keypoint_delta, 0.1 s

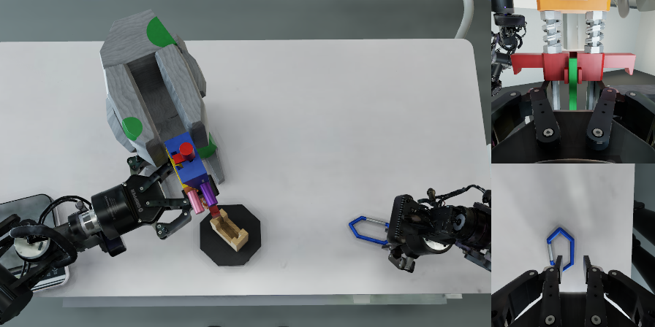R 296 1118 159, -25 97 6, -26 0 -97, 32. L -75 843 221, 91 2 42, -42 0 91, 54. Camera 1183, 0 96 28, 100 0 0

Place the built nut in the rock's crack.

R500500500501500505499500496 L497501506517500463483500539
